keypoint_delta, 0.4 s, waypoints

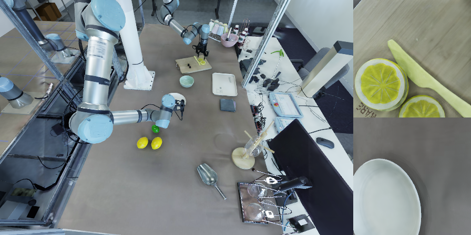R -37 915 735, 2 87 50, -4 50 -87, 32. L 274 957 1482, 0 100 0, -85 0 52, 72. Camera 997, 1 81 58, 100 -1 0

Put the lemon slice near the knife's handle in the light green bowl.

R500500500500498504500502496 L500519500504500497497500502
